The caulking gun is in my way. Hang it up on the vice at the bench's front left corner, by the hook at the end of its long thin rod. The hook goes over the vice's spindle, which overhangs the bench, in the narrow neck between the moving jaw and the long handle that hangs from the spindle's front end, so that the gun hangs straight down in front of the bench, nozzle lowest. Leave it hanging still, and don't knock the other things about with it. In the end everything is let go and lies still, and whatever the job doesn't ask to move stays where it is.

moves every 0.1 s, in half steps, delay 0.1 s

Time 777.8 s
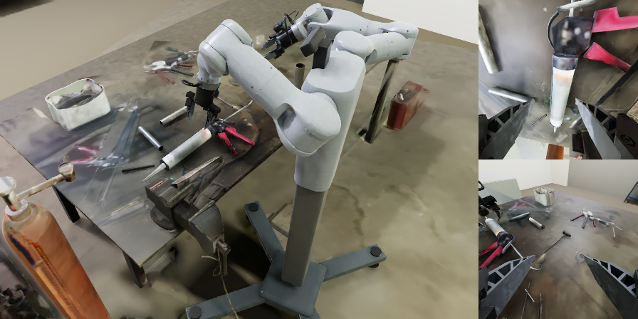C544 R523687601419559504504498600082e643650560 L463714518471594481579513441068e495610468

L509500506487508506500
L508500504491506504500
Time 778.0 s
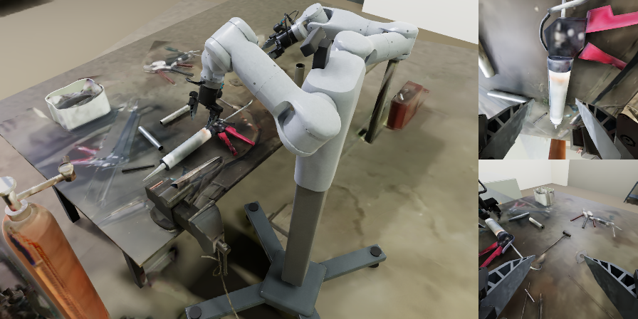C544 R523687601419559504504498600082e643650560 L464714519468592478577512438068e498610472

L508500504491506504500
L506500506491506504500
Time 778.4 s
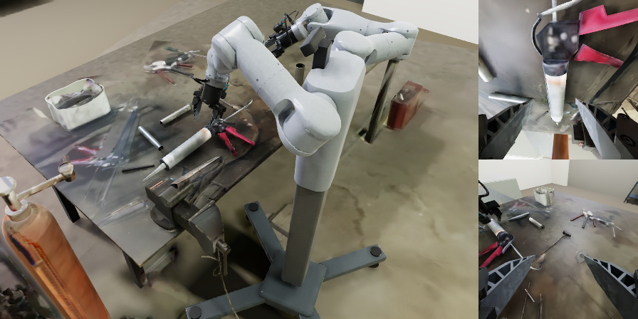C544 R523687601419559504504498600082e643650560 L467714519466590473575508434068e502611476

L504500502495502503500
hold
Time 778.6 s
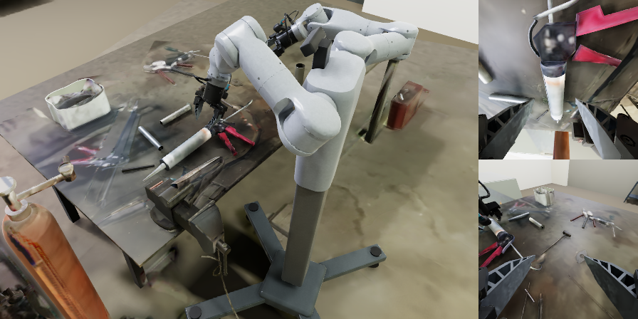C544 R523687601419559504504498600082e643650560 L467714520465589471574508433068e503612478

hold
hold
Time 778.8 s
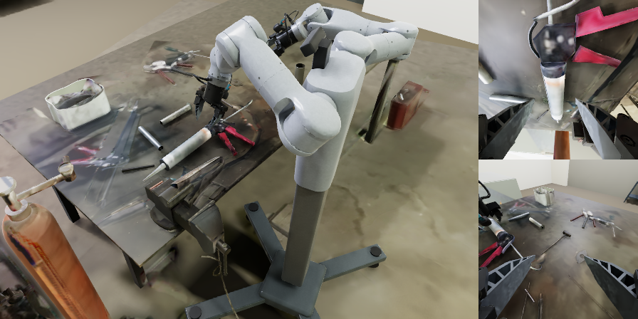C544 R523687601419559504504498600082e643650560 L467714520465589471574508433068e503612478

L486518490
L478536481498498501500
L474552476
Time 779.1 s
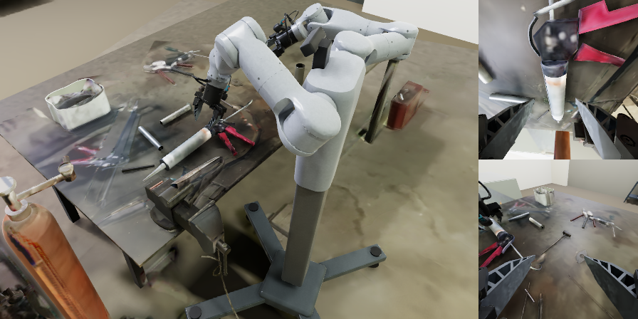C544 R523687601419559504504498600082e643650560 L465718518465589471574508434068e502614478

L476552478499496498500
L483538482
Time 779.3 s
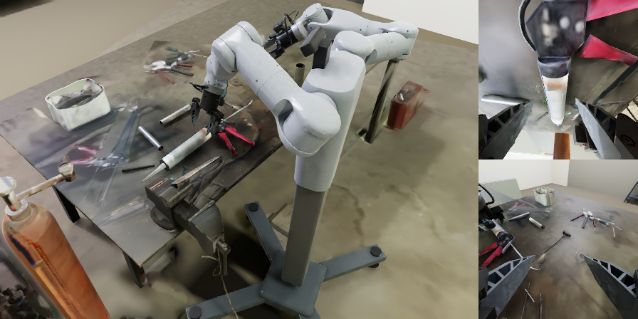C544 R523687601419559504504498600082e643650560 L462723516465589470575507434068e500617478

L487532487
L489530491
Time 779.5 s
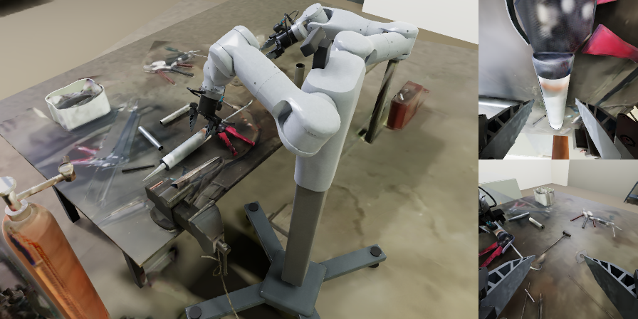C544 R523687601419559504504498600082e643650560 L461726515465589470576507435068e498619477

L491528489
L493522493e483520492
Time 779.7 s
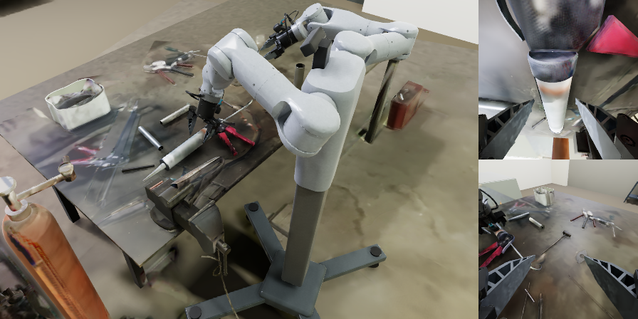C544 R523687601419559504504498600082e643650560 L460729514466589470576507435068e497621477

L495514496e486514493
L502514499
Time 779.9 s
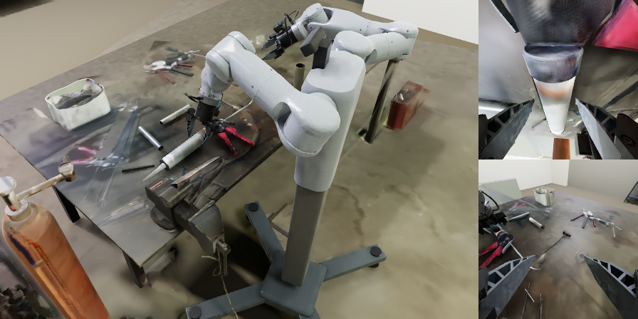C544 R523687601419559504504498600082e643650560 L459730513465589469576507435068e496622476

L500512500
L497512499
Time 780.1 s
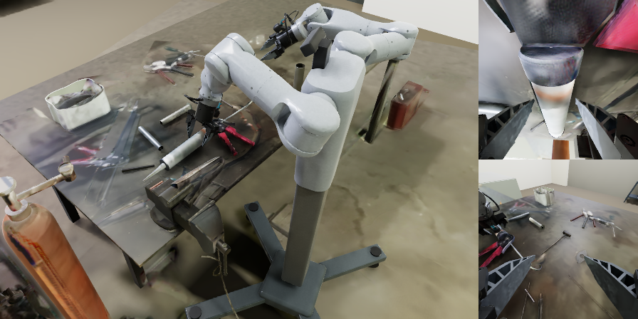C544 R523687601419559504504498600082e643650560 L459731513466589469576507435068e495623476

L496512498
L495512496
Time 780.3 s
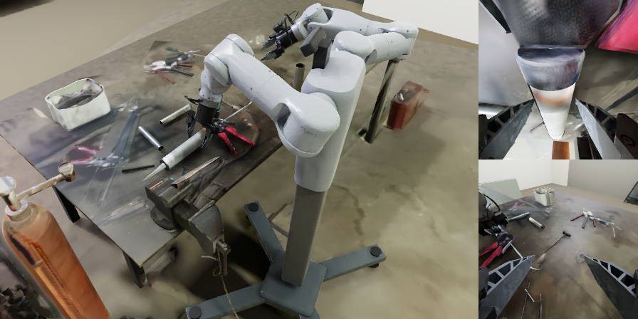C544 R523687601419559504504498600082e643650560 L459732513466589470576507435068e495624476

L495512496
L496506498500502500460
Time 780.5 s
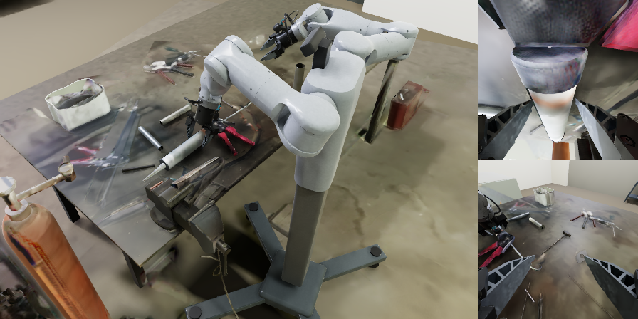C544 R523687601419559504504498600082e643650560 L458733512466589470576507435068e495625476

L497502499500502500460
L500502500500500500460
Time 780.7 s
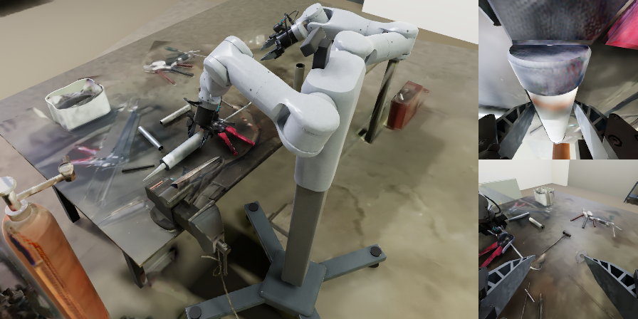C544 R523687601419559504504498600082e643650560 L458734512465589470575507434048e495625476

L500502500500500500460
L500500500500500500460
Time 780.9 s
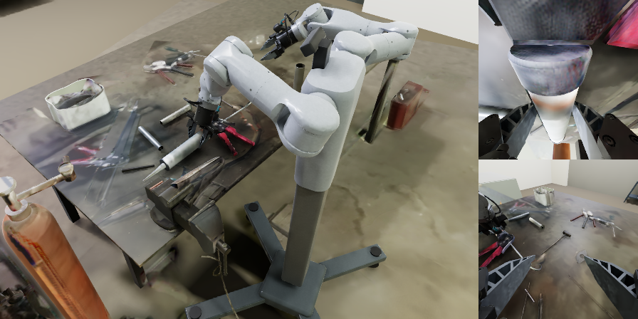C544 R523687601419559504504498600082e643650560 L458734512465589470575507434048e495625476

L500500500500500500460
hold
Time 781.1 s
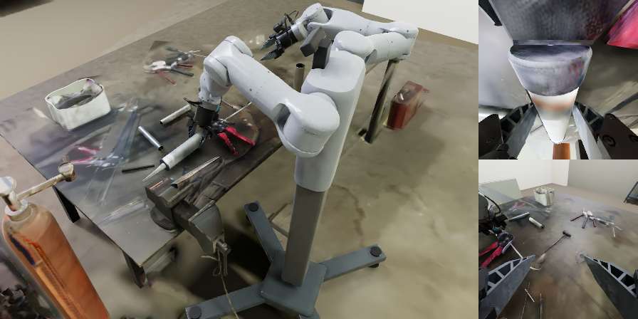C544 R523687601419559504504498600082e643650560 L458734512465589470575507434048e495625476

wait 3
L500486500
L500470500
L496450501
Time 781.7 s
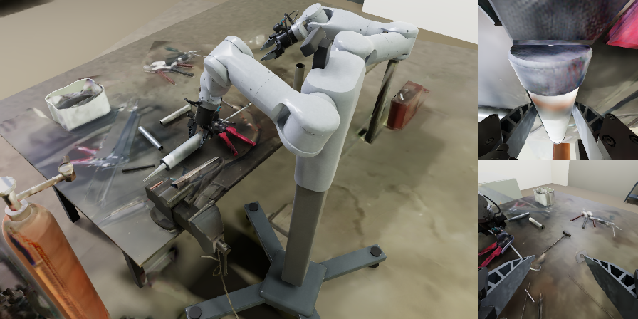C544 R523687601419559504504498600082e643650560 L459732511466589469575506434048e495623476

L493436504
L491434504
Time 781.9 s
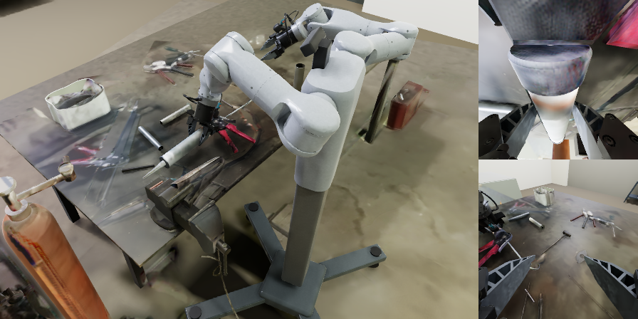C544 R523687601419559504504498600082e643650560 L458727511466589469575506434048e496619475

L489434502
L489458502
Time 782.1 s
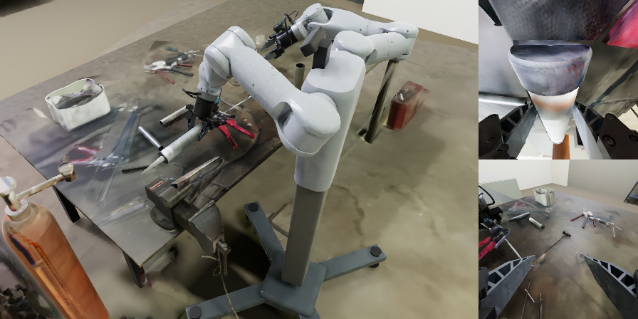C544 R523687601419559504504498600082e643650560 L458721511466589469575506434048e496616474

L493480504
L498494504
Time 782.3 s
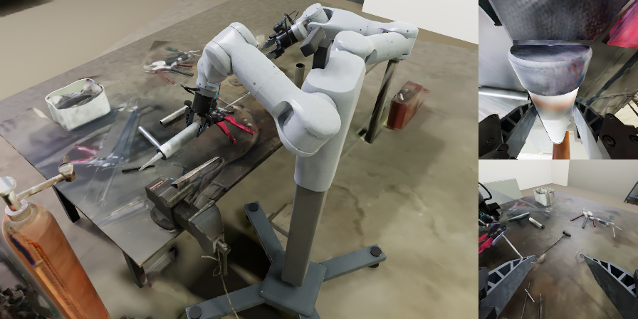C544 R523687601419559504504498600082e643650560 L457719511466589469575506435048e497614473

L498494504
L498492504
L498492504
L498494504
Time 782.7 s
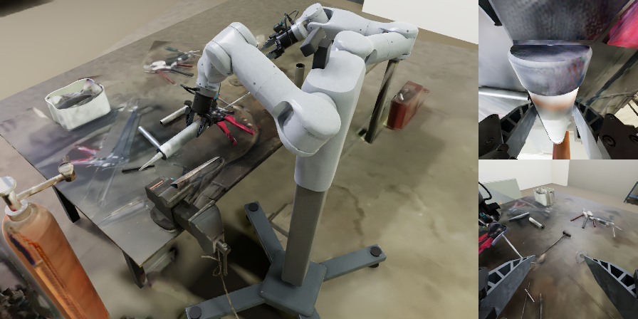C544 R523687601419559504504498600082e643650560 L457719511466589470575507434048e497614473

hold
hold
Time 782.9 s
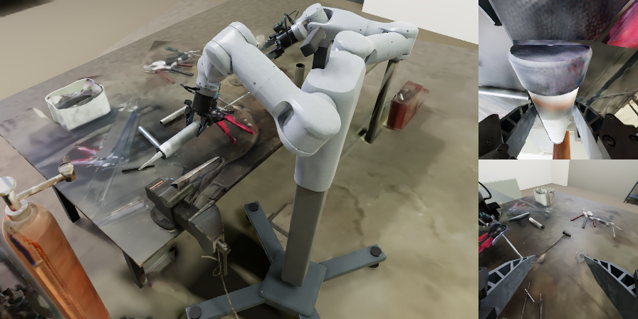C544 R523687601419559504504498600082e643650560 L457718511465589470575507434048e496613472

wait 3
L496486501508496494490
L491472501517492489490
L486456500523490484490
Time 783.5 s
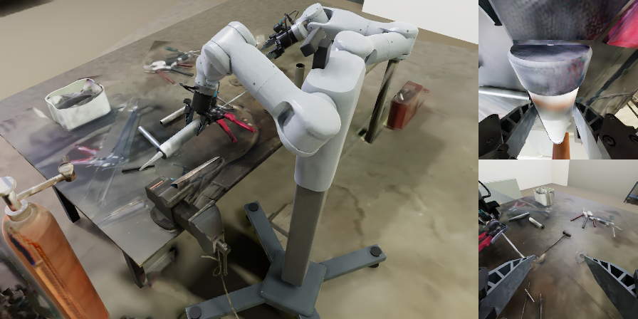C544 R523687601419559504504498600082e643650560 L456716512470592474577508437048e495611469

L487450502527488482490
L491444504528488481490
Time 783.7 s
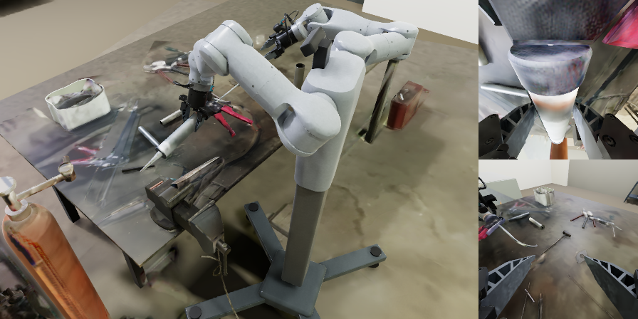C544 R523687601419559504504498600082e643650560 L455711512477595481580508441048e492608463

L494442506530488480490
L502442506532486479490
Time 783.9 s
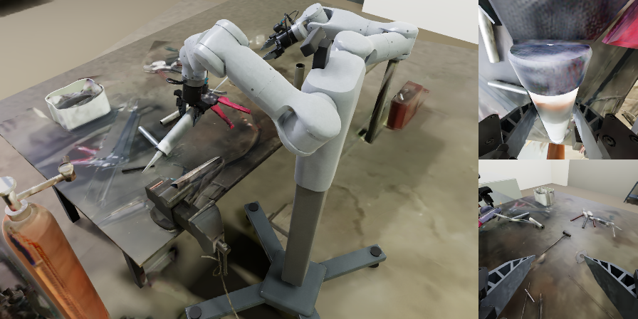C544 R523687601419559504504498600082e643650560 L454705513484598491583508445048e490605455

L507440507532486479490
L513440508533488481490
